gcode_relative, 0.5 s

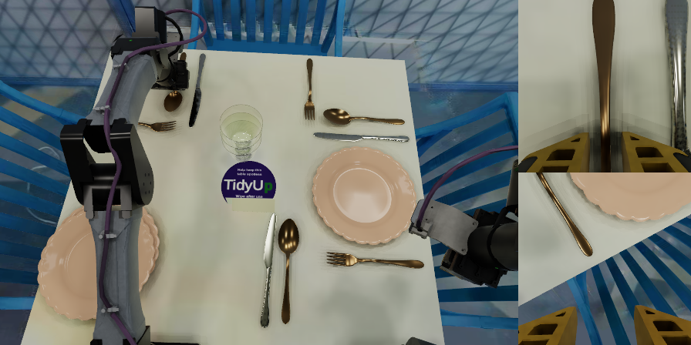R 191 -289 161, 16 -5 -98, 87 -46 17, 34. L 622 245 21, 46 -1 -89, -4 -100 -1, 16. Camera 93 25 698, 38 1 -92, 2 -100 0

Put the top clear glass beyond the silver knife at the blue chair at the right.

T2 G91 G1 X-9.5 Y-0.2 Z13.5 A0.1 B1.3 C-0.1 S17.2
